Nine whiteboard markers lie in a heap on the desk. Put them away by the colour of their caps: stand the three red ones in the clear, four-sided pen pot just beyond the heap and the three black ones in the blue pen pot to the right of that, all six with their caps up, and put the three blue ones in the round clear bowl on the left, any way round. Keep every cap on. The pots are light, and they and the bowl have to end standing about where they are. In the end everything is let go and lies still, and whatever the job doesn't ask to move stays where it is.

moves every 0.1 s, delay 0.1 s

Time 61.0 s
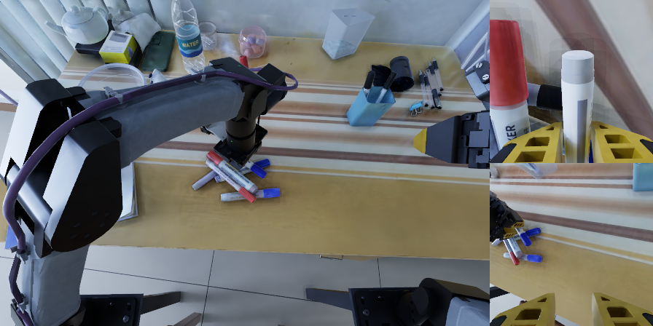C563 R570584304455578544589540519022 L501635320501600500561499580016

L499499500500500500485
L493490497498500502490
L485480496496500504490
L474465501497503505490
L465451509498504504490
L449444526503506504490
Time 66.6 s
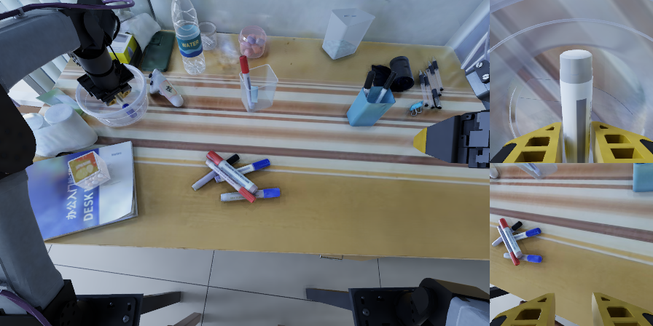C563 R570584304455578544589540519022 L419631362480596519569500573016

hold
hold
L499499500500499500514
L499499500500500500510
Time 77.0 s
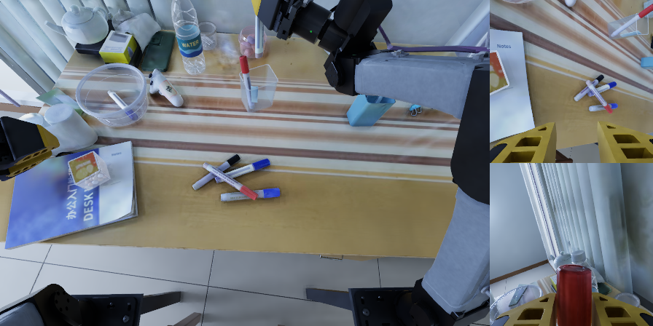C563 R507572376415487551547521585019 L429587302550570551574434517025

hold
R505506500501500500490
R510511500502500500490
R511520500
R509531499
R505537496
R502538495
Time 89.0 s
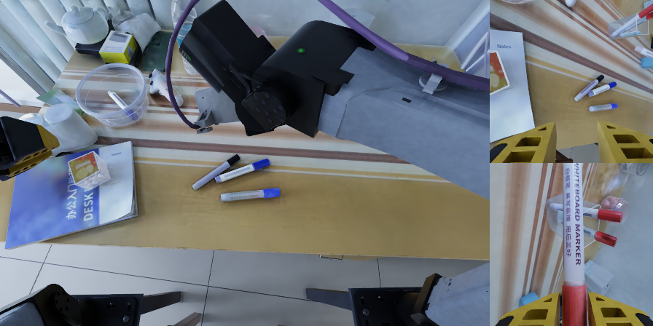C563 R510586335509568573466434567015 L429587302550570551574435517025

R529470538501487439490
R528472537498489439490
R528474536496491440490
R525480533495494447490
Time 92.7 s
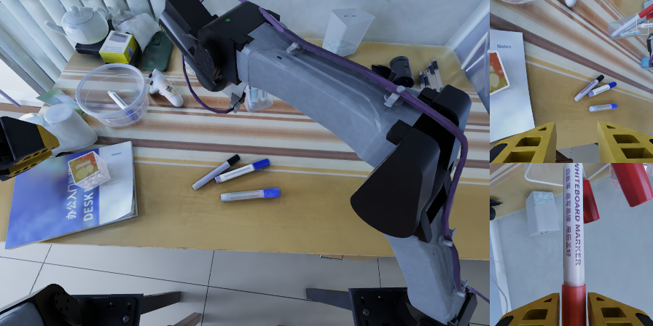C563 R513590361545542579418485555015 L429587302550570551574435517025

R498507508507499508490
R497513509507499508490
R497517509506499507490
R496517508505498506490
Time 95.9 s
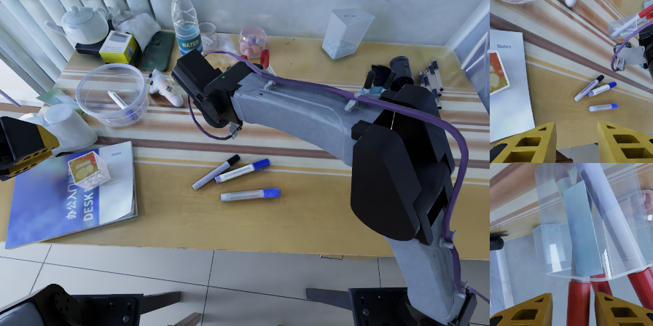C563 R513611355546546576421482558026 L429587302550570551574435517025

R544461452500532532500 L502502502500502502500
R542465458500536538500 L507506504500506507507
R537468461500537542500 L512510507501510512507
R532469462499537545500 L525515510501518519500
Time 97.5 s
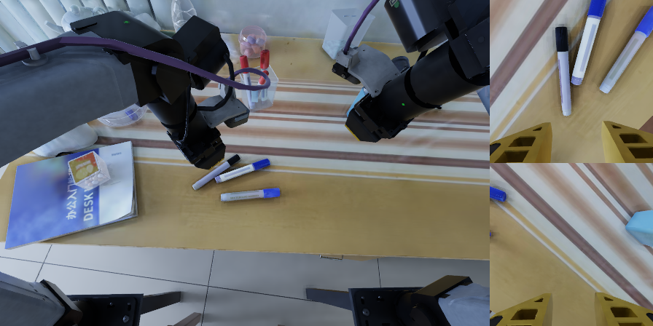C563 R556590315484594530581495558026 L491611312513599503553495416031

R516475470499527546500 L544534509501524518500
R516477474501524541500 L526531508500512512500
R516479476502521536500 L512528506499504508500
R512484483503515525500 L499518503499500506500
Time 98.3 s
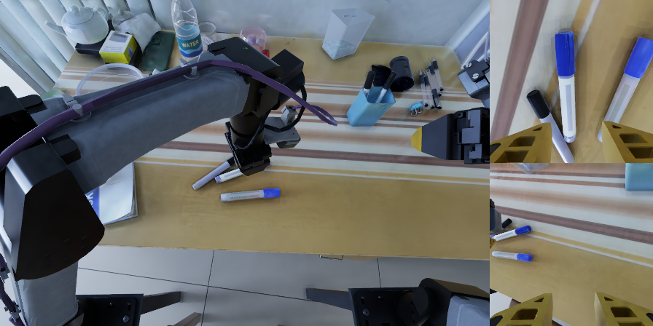C563 R572586306459581542591536519026 L505621313503600500537499407031

R493491493503500505500 L496507505501500504500
R493490494503500505500 L497507504500500503500
R494490494503500505500 L498505503
R495492495502500504500 L498502501
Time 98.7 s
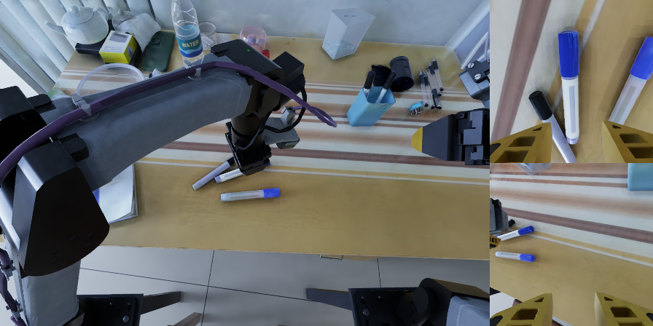C563 R571585305457579543590538520026 L505623314501600500537500407031

R497496497 L498499501
R498499498 L498499500
R499501498
R500501498 L499499498
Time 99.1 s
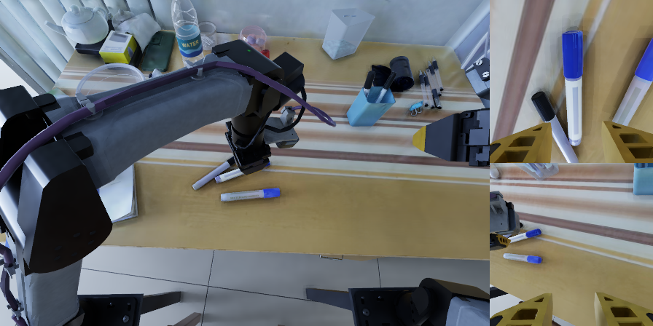C563 R570584305455578544589540521026 L504623315501600501537501407031

R500501498 L499499498
L499500498
L499500498
L499500498
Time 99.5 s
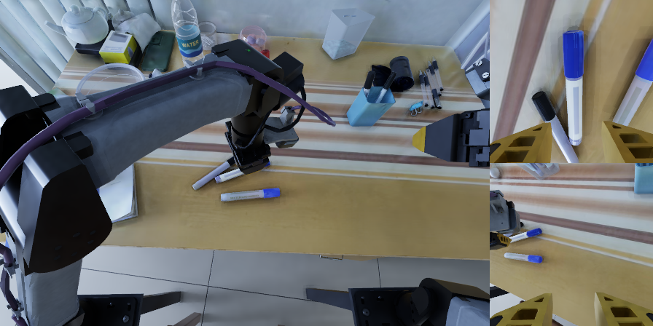C563 R570584304455578544589541520026 L504623315501600501537501407031

hold
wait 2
L503505503502500499500
L507511507504500497500
L508523508504500496500
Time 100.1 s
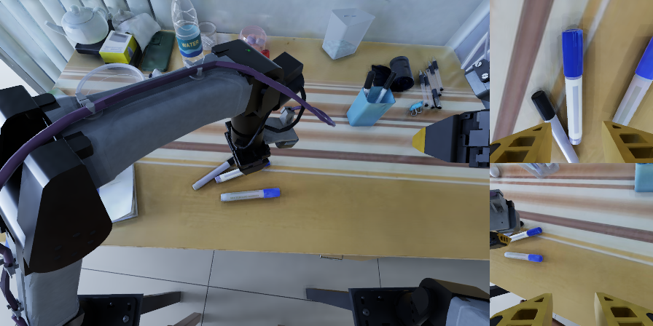C563 R570584304455578543589541520026 L504624315501600501537501407031

L508535507504500496500
L505537505503500497500
L504535503502500498500
L502528502501500499500
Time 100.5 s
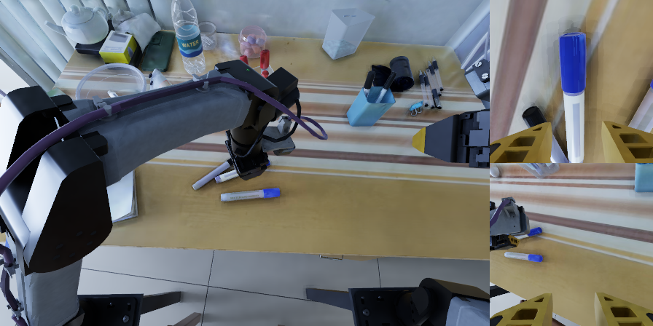C563 R570584304455578543589541520026 L504633314501600502537501407031

L500524499499500501500
L500517499
L501513500
L501510501
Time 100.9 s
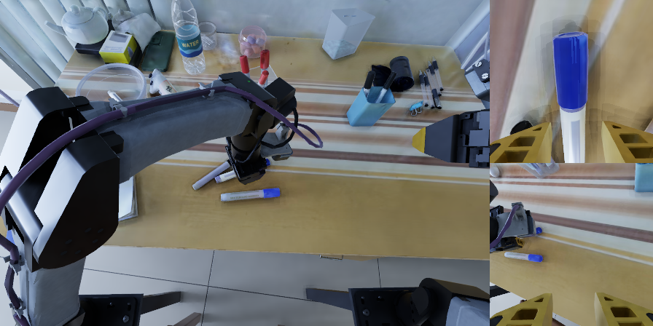C563 R570584304455578543589541520026 L504636314500600501537500407031

L501510501
L501510501
L501510501
L500509500
L500506500
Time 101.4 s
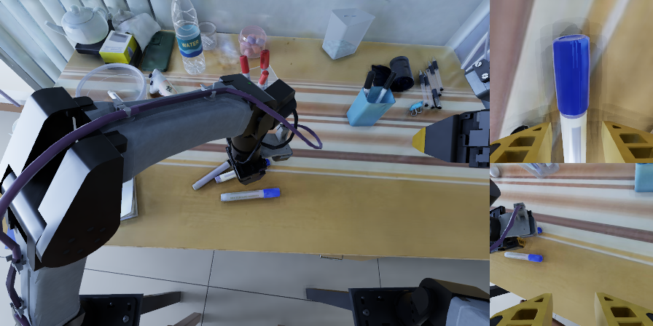C563 R570584304455578543589541520026 L504638314500600501537500407031

L501502500
hold
hold
L501500500501500499469
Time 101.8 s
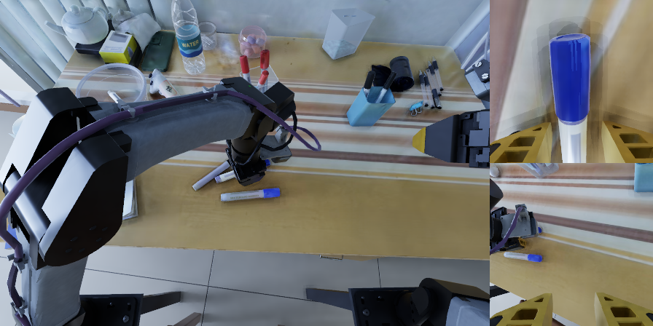C563 R570584304455578543589540520026 L504639314500600500537500407031

L501500500501500499469
L500500500501500500485
L500500500501500500485
L500500500501500500485
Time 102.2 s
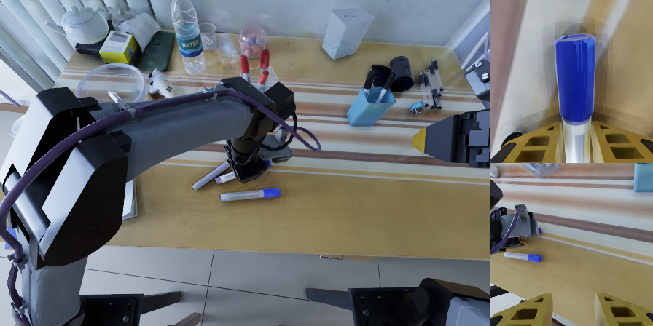C563 R570584304455578543589540520026 L504639314500600500537500407016

L492489499499500502490
L485478498497500503490
L476462506498501502490
L467447514499501500490
L453435529503498494490
L445426540508495489490
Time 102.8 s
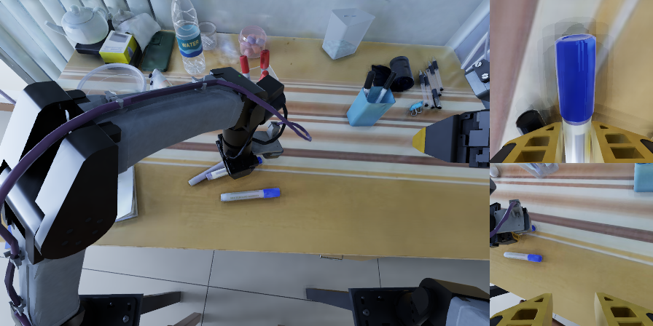C563 R570584304455578543589540520026 L495634318498600498538498408016

L436428544509492487490
L433439540508492487490
L433452533505493487490
L436458530504494487490
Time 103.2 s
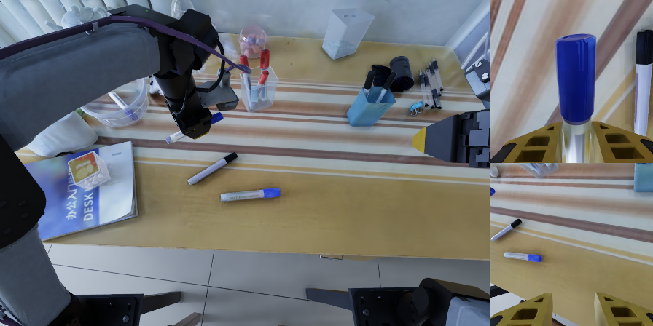C563 R570584304455578543589540520026 L470619336507599509552504414016

L437457531504493486490
L439453534506493485490
L440456536507492485490
L440467535505492485490
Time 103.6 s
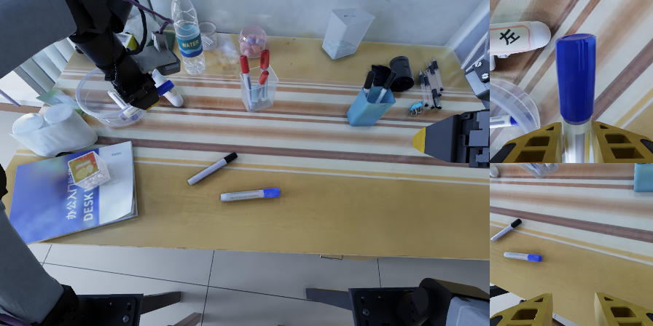C563 R570584304455578543589540520025 L444608349515597519564505423016

L446482532502493487490
L452489530502493488490
L471493521502496491490
L487493515503498493490
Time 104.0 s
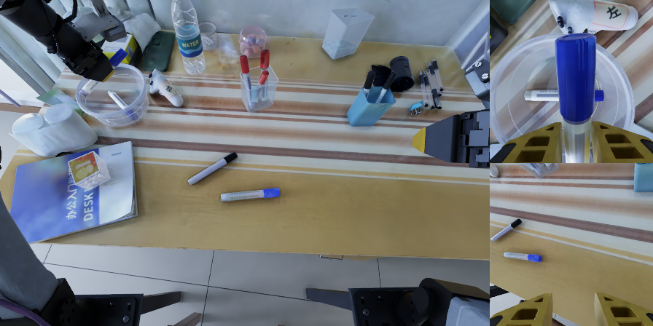C563 R570584304455578543589540520025 L422607361519595525573504432016

L501491506502500494490
L509490503501502494490
L510489502501502495490
L510489501501502495490
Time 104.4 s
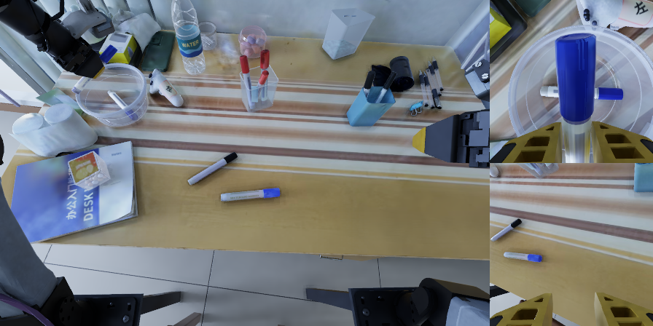C563 R570584304455578543589540520025 L420607363519594526575503433016

L509490499501502495490
L509490499501502495490
L508491499501502496490
L506493499501501497490
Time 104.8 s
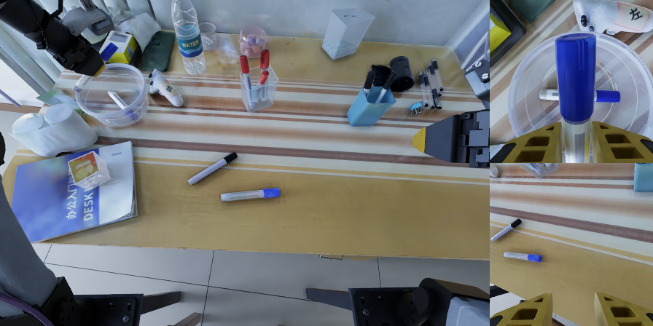C563 R570584304455578543589540520025 L421605363522594527574502433016

L504497499
L502498499
hold
hold
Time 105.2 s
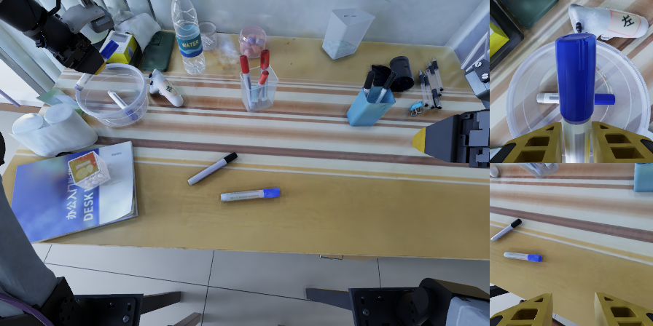C563 R570584304455578543589540520025 L422605363524593527574500432016

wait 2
L500499495499509500490
L501500489498518499490
L500503497502525499490
L499511506505529500490
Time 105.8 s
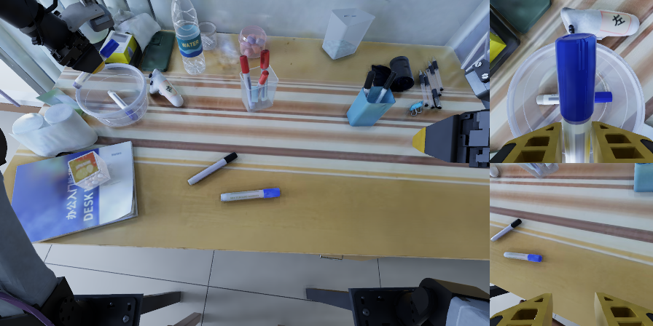C563 R570584304455578543589540520025 L423603362527593525564502423016

L497531515506519501490
L494546519507509501490
L495554511503502500490
L495549509503499500490
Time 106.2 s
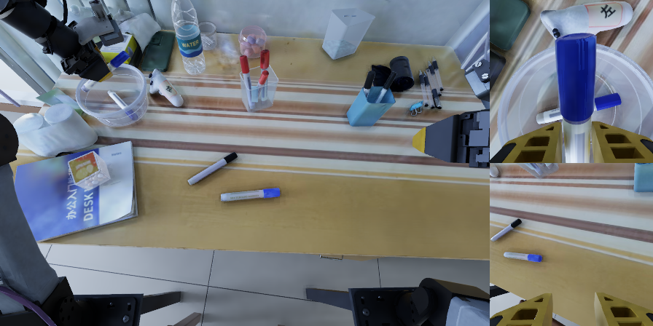C563 R570584304455578543589540520025 L424617363532593519551500414016

L495532508505499501490
L496524505504499500490
L496517501502499500490
L497513498501499500490
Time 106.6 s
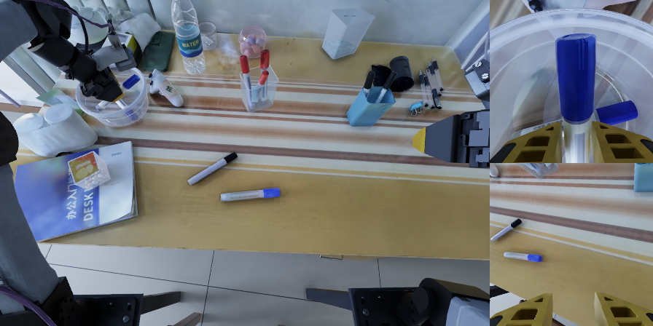C563 R570584304455578543589540520025 L424627362532593518551499414016

L497507498
L497503499
L496498502
L496497502
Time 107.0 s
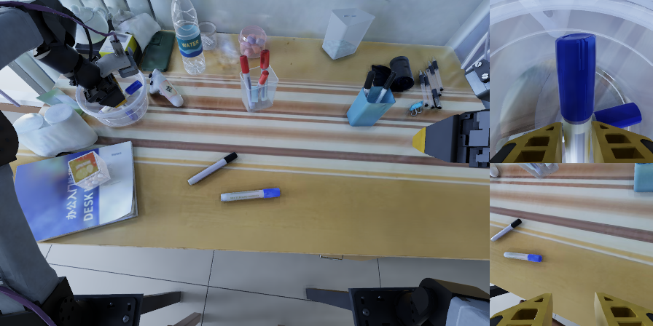C563 R570584304455578543589540520025 L424631361532593517551498414016

L496497501
L496497501
L497496501
L497494501
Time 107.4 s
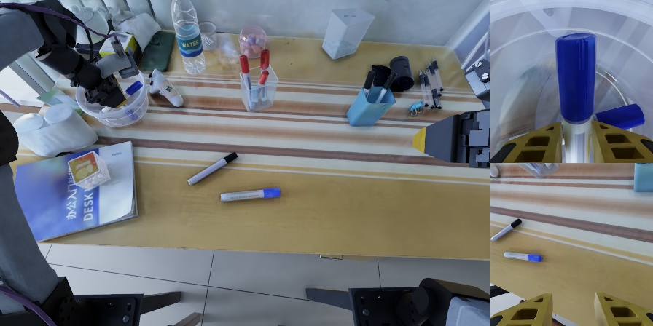C563 R570584304455578543589540520025 L424631361532593517551498414016

L497494501
L498494500
L499494501
L500495501
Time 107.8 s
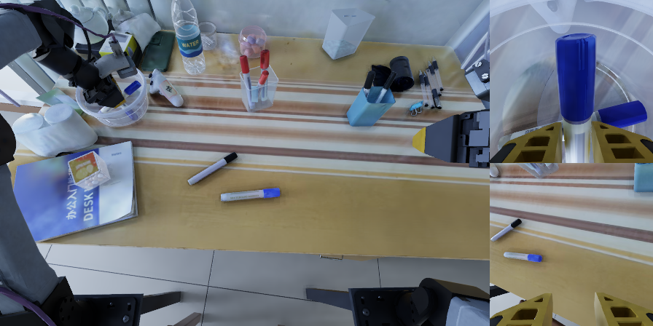C563 R570584304455578543589540520025 L423630362532593519552499415016

L501498500
hold
hold
L501500500500500500514
L501500500500500500510
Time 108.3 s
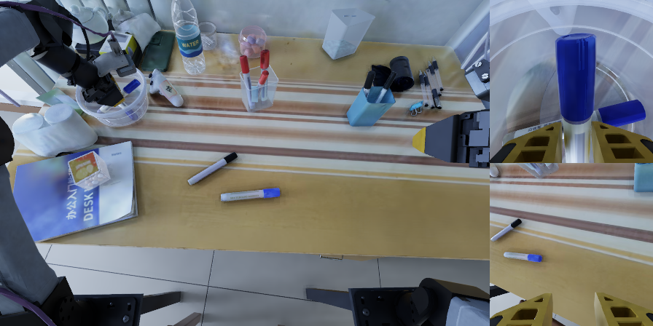C563 R570584304455578543589540520025 L423630362532593519552500415017

L501500500500500500508
hold
hold
hold
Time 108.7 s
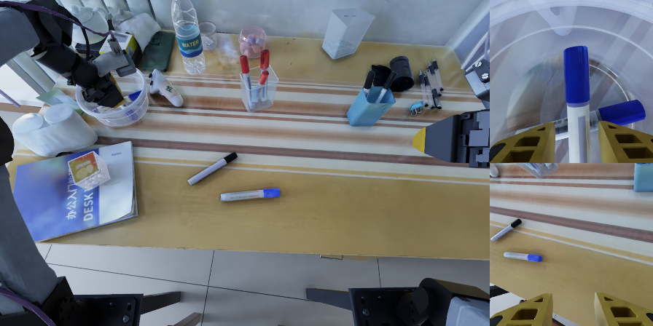C563 R570584304455578543589540520025 L423630362532593519552500415026

L503490494497500500500
L506479488495500500500
L514464482497500500510
L520450478500500501510
